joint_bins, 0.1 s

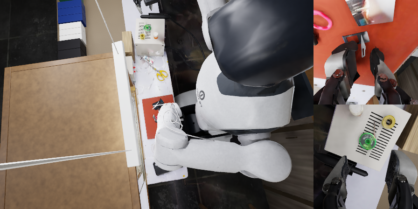R joints 72 -44 -129 -69 -91 -25 -78, 259 -588 298, -9 38 -92, 97 23 0, 56. L joints 168 105 -125 -96 -29 20 -26, 226 2 14, 0 0 -100, -96 -30 0, 16. Camera 318 149 1094, -4 -24 -97, -99 16 0

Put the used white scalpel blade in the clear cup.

128 128 128 128 128 128 128 120 128 128 128 128 128 128 128 27
